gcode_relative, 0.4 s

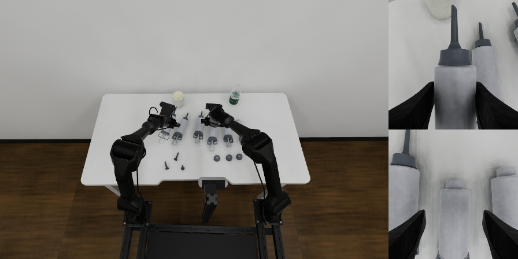R 443 -70 71, 29 -4 -96, -8 -100 1, 62. L 451 169 108, 53 -17 -83, -37 -93 -4, 43. Camera -164 45 1079, 50 -1 -87, -1 -100 0

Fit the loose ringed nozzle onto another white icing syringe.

T1 G91 G1 X-0.5 Y-0.4 Z-0.4 A0.0 B0.0 C0.0 S63.2
T2 G91 G1 X5.1 Y8.2 Z-7.7 A-0.4 B2.8 C1.9 S31.4
